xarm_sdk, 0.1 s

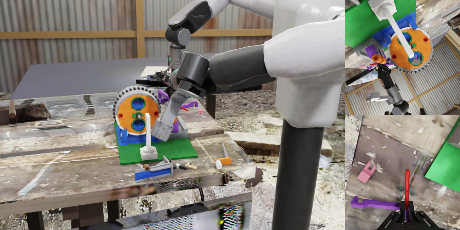R 385 -247 45, 3 -3 -100, 84 55 1, 6. L 430 99 228, 14 -94 -31, 90 -1 44, 57. Camera 489 1137 531, -6 -93 -36, -100 6 0
right.set_servo_cartesian([385.2, -246.6, 44.5, 179.6, 2.3, 123.1])
right.set_gripper_position(73)
left.set_servo_cartesian([430.0, 98.6, 227.8, 124.8, 57.7, 39.1])
left.set_gripper_position(691)

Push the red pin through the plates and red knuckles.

right.set_servo_cartesian([395.3, -243.5, 103.2, 171.1, 5.7, 119.0])
right.set_gripper_position(0)
left.set_servo_cartesian([429.8, 98.3, 227.6, 124.8, 57.7, 39.1])
left.set_gripper_position(681)
